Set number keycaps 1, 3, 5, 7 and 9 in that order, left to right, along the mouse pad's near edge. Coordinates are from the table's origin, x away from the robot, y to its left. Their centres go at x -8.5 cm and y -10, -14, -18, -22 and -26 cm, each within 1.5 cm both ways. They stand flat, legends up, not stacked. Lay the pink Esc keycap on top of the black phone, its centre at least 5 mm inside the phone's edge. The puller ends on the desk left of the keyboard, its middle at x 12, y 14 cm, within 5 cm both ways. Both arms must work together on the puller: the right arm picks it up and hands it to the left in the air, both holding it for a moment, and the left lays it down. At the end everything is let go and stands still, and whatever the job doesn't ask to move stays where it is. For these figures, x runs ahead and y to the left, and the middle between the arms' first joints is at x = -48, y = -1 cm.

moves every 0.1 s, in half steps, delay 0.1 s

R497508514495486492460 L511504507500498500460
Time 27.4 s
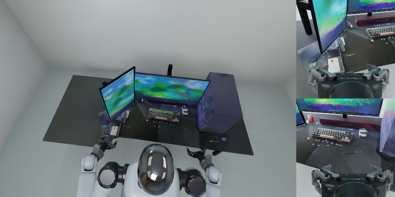C557 R598817343483559579598503518103e586775199 L434817360531558576593497464102e418767209

R496514528493474487460 L521508514498496500460
R497514538493468485460 L542510526498496500460e474512522
R497518536490468483460e635476555 L553512534498494500460e465516531
R497518536490468483467e636464561 L563514535498494498470
R495518533488468483479 L565514537498494498483
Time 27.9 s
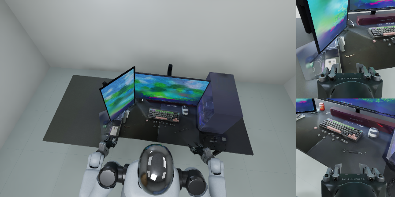C557 R596821350474567569591494540043e606773207 L441821365526560576595497470042e414770214

R498512522493480491492 L544508526500496500495e477524534
R498510524495480490500 L544508526500496500500e446506547
R496516528493474487500e588454571 L553516532498494500500
R500510524495480488500e573454556 L544510522
R502514522493480489500 L542512522498496500500e448512567
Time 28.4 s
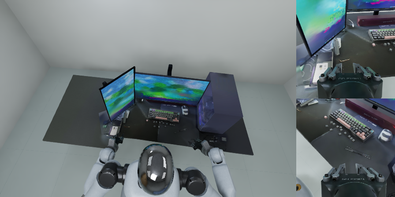C557 R595824357467575558578487561029e630764224 L454824373522561577597496475031e406779229

R496516528491474487500 L549520532496492500500e440522598
R500508524495480488500 L542512524
R500510522495480488500e554440570 L542514524498496500500
R496518526491474487500e565414597 L549518532496492500500e494546591
R506512522493480489500 L544510524e482524576
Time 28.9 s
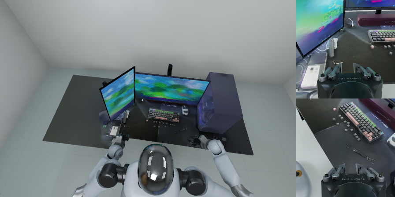C557 R593828363464582545562485577029e643753241 L465828381516563576598496483031e400786246

R508512523495480488500 L538514527498496500500
R498516528491474487500 L549520532498492500500
R508510523495482486500e511496557 L542514524e510528565
R502508528495480486500 L542516524496496500500e514526567
R497512534493474487500 L547518534496494502500
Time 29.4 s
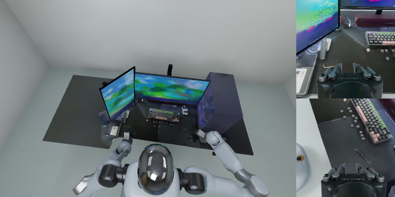C557 R594832367466587535547484587029e649745258 L474832386513564576599496487031e403794261

R491502533495482494500 L542512524
R495502535497482492500 L538516525498494500500e527522554
R497512534493474487500 L547518534498490502500e542530571
R492506529495482492500 L540514527
R493504531497482492500 L540518523496496500500
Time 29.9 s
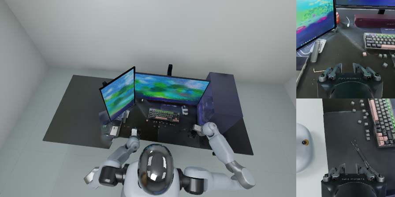C557 R593834373469593522526486595029e646759272 L484835394508566575600497493031e413803276

R499514530493474487500 L547520532496492500500e548520562
R492508527495482492500 L540514525e519506563
R494508529495482492500e491496557 L534516527498496502500
R499514530493474487500e488492573 L547520534496492502500
R498508526495482490500 L540514525498494500500e531504556
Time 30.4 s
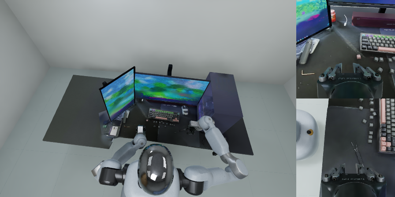C557 R593837379475596512506490599029e642763285 L495839401503567574600497498031e422807288

R496510526493482491500 L532520527498494500500e517494561
R500518528491474487500 L539526537498492502500
R492512525495482492500e491478555 L536520525
R498514522495484490500e494468551 L522530526496496502500e520494542
R510516521493478485500 L519536534496492502500e518490551
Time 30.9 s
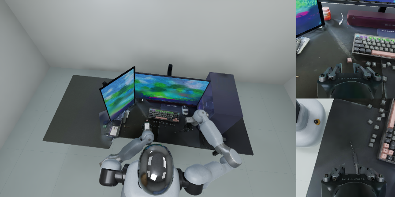C557 R591841384482598502487496599029e638763300 L504844407500569572600496504031e433808299

R498516520495480490500 L517532533498494502500
R495522516498492496500 L510528517
R501528512e498480520 L501522514
R499528510e502474518 L501516512e492488525
R507522507 L501512510e488488527
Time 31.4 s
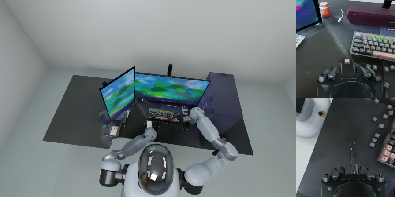C557 R591847388488599497477500597029e635760309 L507851413497570571600497507031e435806307

R505518506 L497510510
R499514506 L501510506
R498514504e501482512 L501508506
R498514502e503478512 L501506506500498500500
R506510503 L501504506e495492516
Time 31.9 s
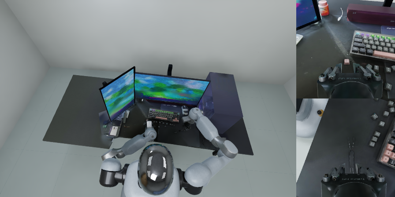C557 R591851389488599497477500597029e635758311 L507853415497570571600498507031e434805309

R505510506 L503504506e494490519
R500508504 L499502506
R498504502e501486508 L498504502
Re503486506
R504500502
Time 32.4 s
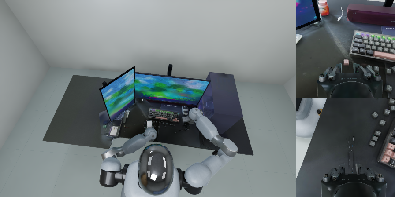C557 R591853390488599497476500597029e635756313 L507854416496570571600498508031e434804312

R504500502
hold
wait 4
R500502502 L500504502
R500506504500498500500 L499506506
R499508506 L497508508500502500500
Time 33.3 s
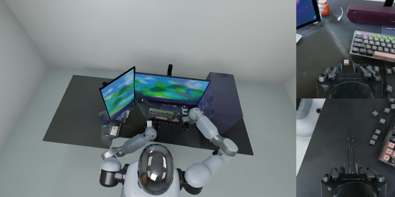C557 R592853390488599497477500597029e635755313 L507855416496570571600497508031e434804312

R497508506500496500500 L495506510
R498506504e499484512 L495506506
R498508502e501482510 L498506504
R502508502 L499508506e495492510
R500512500 L499510508e495492512
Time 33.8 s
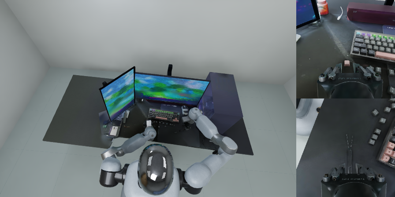C557 R592855391488599497475500597029e634753315 L506856418497570571600497507031e433803313

R496508500 L499506506
R496510498 L500508504
R496512498 L501508506
R496514496e499490508 L501510506
R496512496e499488508 L500508504
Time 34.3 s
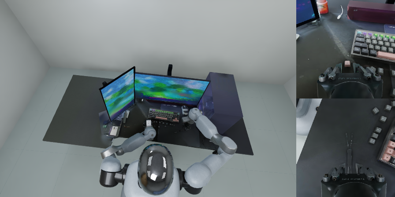C557 R592857391488599497475500597029e634754315 L506859419497570571600497507031e433802314

R500508500 L500508504
R496508502 L501506506
R496510500 L501508508
R496510498 L503504506
R496512496 L502506504
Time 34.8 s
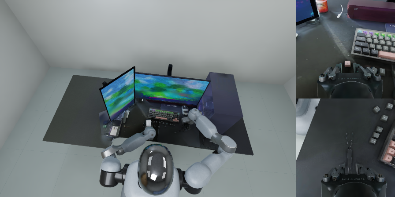C557 R592859391489599498475500597029e633752316 L506861421497570571600497507031e433802315

R496514498 L502508504
R496512498 L502508502
R500500500 L500500500
R500500500 L500500500
hold
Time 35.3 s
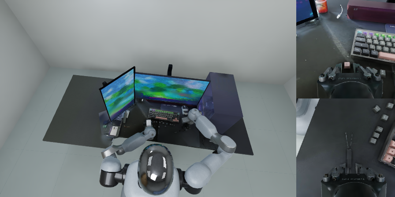C557 R592859392488599498475499597027e633753317 L506861422497570572600497507031e433802315

hold
R498502498500500500473 L500502500500500500478
R498502498500500500473 L500500500500500500478
R498502500500500500483 L500500498500500500485
R498502498500500500491 L500500498500500500493
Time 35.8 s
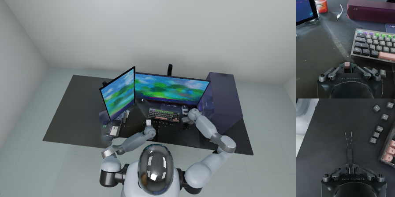C557 R592859392488599498475500597011e633753317 L506861422497570572600497507016e433802315

R498502498500500500491 L500500500500500500493
R500500500500500500491 L502500500500500500494
R500492500 L502490500
R500482500 L500482500
R500470500 L500470500
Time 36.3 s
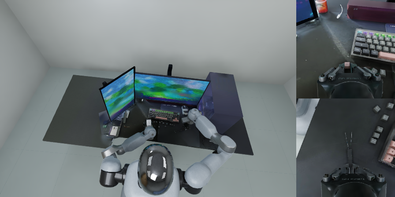C557 R592859391489599497475500597011e633752317 L506860421497570571600498507016e434802315

R502462504 L500464502
R500472504 L501474506
R500486504 L500488504
R500494502
R502496502
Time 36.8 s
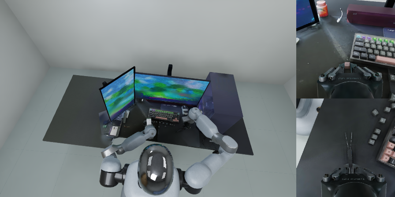C557 R592854391489599497475500597011e634751316 L506856421497570572600497507016e433802316

R502496502
R502496502
R500496502
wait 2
L471496492500504500490
L444490485500508500490
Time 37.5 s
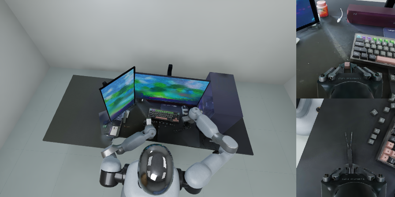C557 R592854392488599497475500597011e634751316 L505855421498570572600497506016e432801315

L457492488
L467490485502506498490
L452490480500510498490
L428490478500510500490
L459488486502508498490
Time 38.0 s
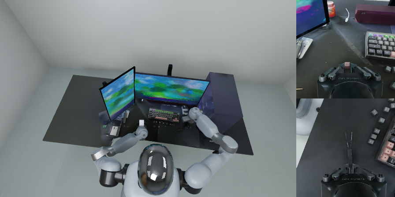C557 R592854392488599497475500597011e634751316 L490853417503570572600497499016e414796310

L460490483500508500490
L448490480500510500490e430456484
L430488480500508500490e418442477
L458492484500506500490
L459494486500508500490
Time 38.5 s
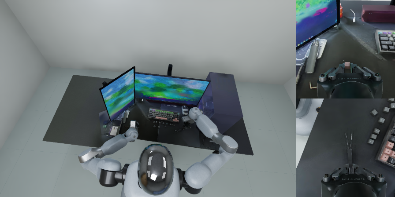C557 R592854392488599497475500597011e634751316 L477851413507570571600498493016e398786305

L444494485500510498490
L425494486500508500490
L455496488500506500490
L453498492500506500490
L443500491500510498490
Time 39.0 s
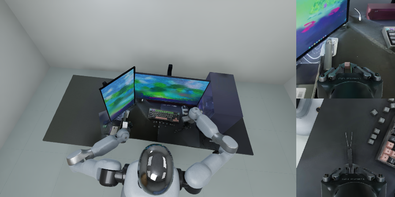C557 R592854392488599497475500597011e634751316 L464850410514570570599496484016e384772298

L423502493500510502490
L447504495500506502490
L448504497500506502490
L439504493500508500490
L425504496500506502490
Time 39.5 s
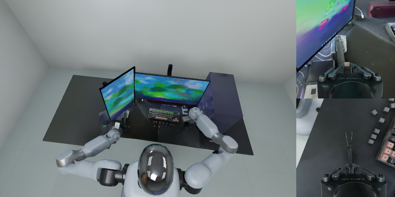C557 R592854392488599497475500597011e634751316 L451850408519570569597496477016e376760294

L446504497500506500490
L460512497500506500490
L466520497
L470522497500502502490e497498490
L476518496
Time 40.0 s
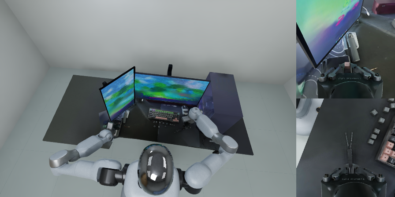C557 R592854392488599497475500597011e634751316 L439852407522570568596497472016e372750291

L482512498500502500490
L486510499
L486508499
L492512499
L498516498
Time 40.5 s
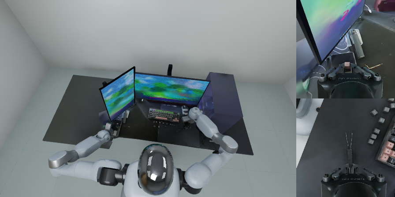C557 R592854392488599497475500597011e634751316 L436854407523570568596497471016e372749290

L500518498
L500514498
L500508498500502500516
L502506498500502500516
L500504498500500500512
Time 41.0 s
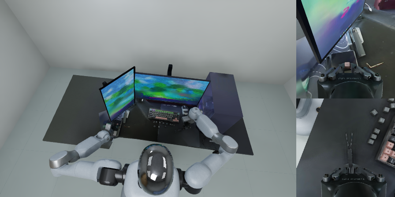C557 R592854392488599497475500597011e634751316 L436856407523570568596497471023e372751290

L500504498
L500504498
L500504498
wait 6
R484494497500500502491 L497488490
R467488495498502504491 L496476482
R449480490499502508491 L512454475500512502500
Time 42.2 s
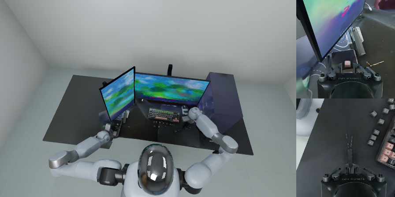C557 R589853391487599497476500597010e634751316 L434855405523570568596497471030e371748290

R437476491499502510491 L532440471498522502500
R453482492501500506491 L527452482500518502500
R455486494501502506491 L541460488500520502500
R443484491499502508491e497492510 L557462485498526504500
R447486493499502506491e495490510 L553460491500522502500
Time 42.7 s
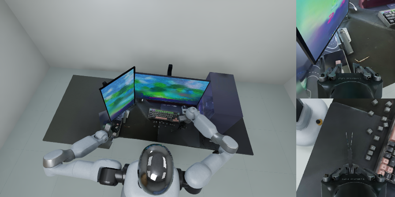C557 R576848389480598497480499598010e634750316 L444846398533573560588499453030e370739290

R447486493500500504491 L558468493500524502495
R441486493499502508491 L568474492498528504495
R445488493499500508491 L562474499500522502500
R445490495501502506491 L562474499500522502500
R437492491499502508491 L568478494498528504500
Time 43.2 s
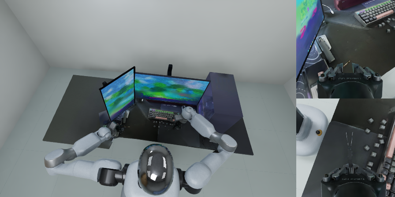C557 R564844387475597497482499598010e632750319 L458843393542576550576500436026e371743292

R441492491499500508491 L564476498500524502500
R445494493499502508491 L560476499500522502500
R437494491499502508491 L568478492498526502500
R443496493499502506491e487502515 L560478495500524502500
R443494493499502506491e487502515 L558480495500524502500
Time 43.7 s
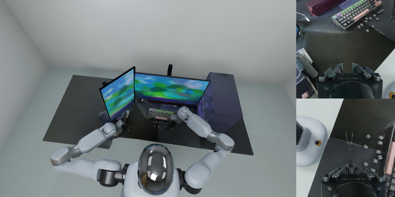C557 R549842385468595496484499599010e630753321 L475839390550578537560500420026e374751298

R441494493499502506491 L566480492498526504500
R443494493501500508491 L558478497498522502500
R443496493501500508491 L556480497498524502500
R439496493499502508491 L560484495498526504500
R441496493499502508491 L556482497500522504500
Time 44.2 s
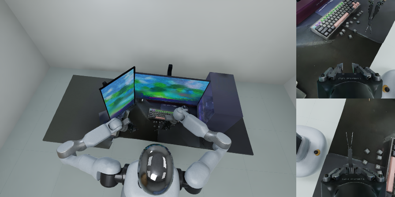C557 R537840384463593496487499599010e627754324 L489836386554580524542499409026e378753309

R443496493499502508491 L554482495500522504500
R443496493499502506491 L556482493498524504500
R445496491499502506491 L554482497498522504500
R465498493 L528488504500512502500
R476500496 L522490500500510500500
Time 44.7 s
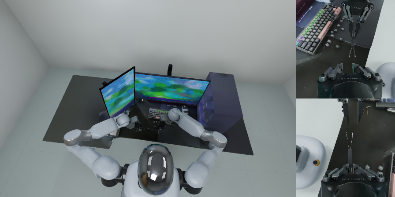C557 R524838383457590496489499599010e622758327 L504833383555583511522498403026e385746326

R476500498500500504491 L524490498500512502500
R474500496 L530486501500512502500e519478534
R482500496498500502491 L522490502500508500500e517474529
R482500496 L516492503500506500500
R486500499500502502491 L512492501500504500500
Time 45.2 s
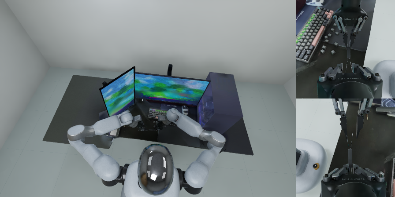C557 R519838382456590496489499599010e621759328 L509832382555583505514497401026e389743332

R488500499e499492506 L512490503502504500500
R488502497e499488508 L510492503502506502500e510472519
R492502499500498500491 L512492501e512464523
R490500499 L512490505502504500500
R494500499 L508494501
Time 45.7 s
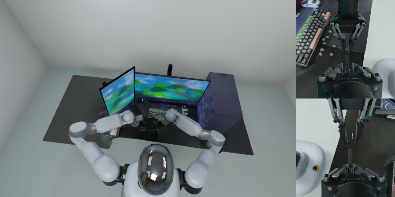C557 R517837382455589496490499600010e620758329 L511832381554584503510497401026e392739336

R496502498 L504494504
L503494506
L502492504
L502492504
L502492504
L502496502
